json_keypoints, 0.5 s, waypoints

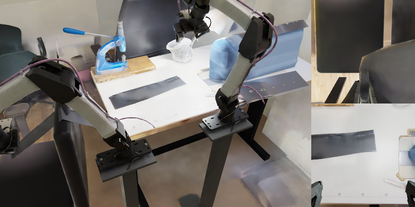R 276 -175 297, 43 0 -90, -1 -100 -1, 90. L 141 600 80, 32 -6 -95, -14 -99 2, 9. Camera -612 381 802, 69 -32 -65, -41 -91 0
{"right": {"points": [224.6, -175.4, 405.3, 276.5, -120.5, 297.2, 275.2, -230.0, 296.4]}, "left": {"points": [102.7, 608.3, 193.1, 139.2, 586.2, 80.0, 143.2, 614.7, 79.4]}}

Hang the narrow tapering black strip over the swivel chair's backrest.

{"left": {"points": [100.7, 594.5, 167.2, 141.5, 576.2, 55.4, 144.5, 596.0, 55.0]}}
